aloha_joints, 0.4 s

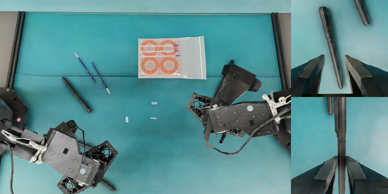R joints 9 3 30 -16 74 134, 13 -185 87, 31 -23 -92, -50 -87 5, 9. L joints -23 12 21 0 68 -156, -135 158 60, 8 18 -98, 69 -72 -8, 25. Camera -167 7 801, 30 0 -95, 1 -100 0
[-0.395, 0.214, 0.358, 0.000, 1.190, -2.723, 0.40, 0.156, 0.054, 0.515, -0.275, 1.293, 2.330, 0.14]

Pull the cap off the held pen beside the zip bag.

[-0.171, 0.129, 0.282, -0.079, 1.367, -1.842, 0.43, 0.340, 0.203, 0.357, -0.541, 1.516, 2.019, 0.00]
